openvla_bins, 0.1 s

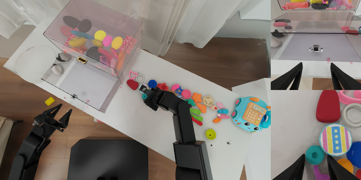R 62 39 684, -44 -5 90, 51 -84 20, 42. L -330 88 594, 43 -75 51, 89 44 -10, 53. Camera 686, 1 -24 -97

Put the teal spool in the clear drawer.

128 128 128 128 128 129 92 128 128 128 128 128 128 140
